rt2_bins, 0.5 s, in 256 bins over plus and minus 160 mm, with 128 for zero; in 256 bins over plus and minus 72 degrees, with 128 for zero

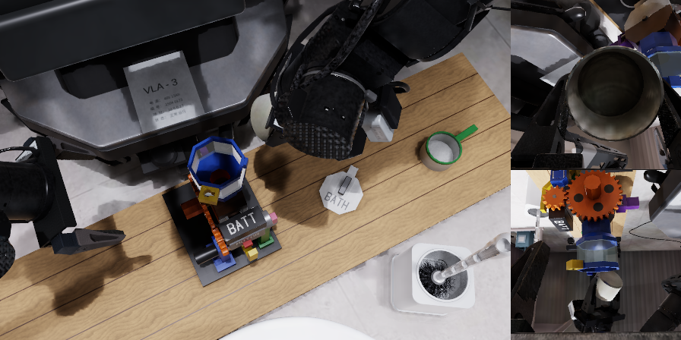R 206 -108 378, -2 61 -79, -100 -6 -2, 100. L 192 120 392, -17 -26 -95, 80 -60 2, 58. Camera 427 4 912, -33 12 -94, 34 94 0

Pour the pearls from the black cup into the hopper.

0 128 128 128 128 128 128 1 122 174 101 176 101 146 213
